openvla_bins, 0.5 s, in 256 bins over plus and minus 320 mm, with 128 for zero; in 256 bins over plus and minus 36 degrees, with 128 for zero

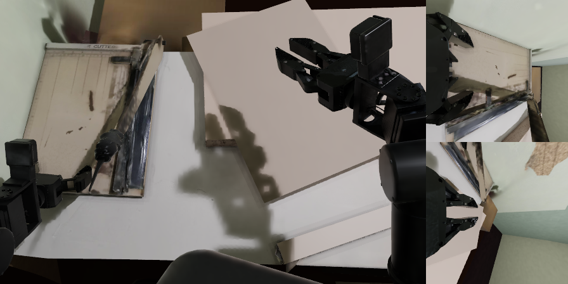R 136 -170 665, -54 -55 64, 80 -56 20, 0. L -351 53 864, 4 -34 94, 100 6 -2, 82. Camera 838, 0 -35 -94

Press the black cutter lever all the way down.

39 150 102 145 102 61 0 128 128 128 128 128 128 255
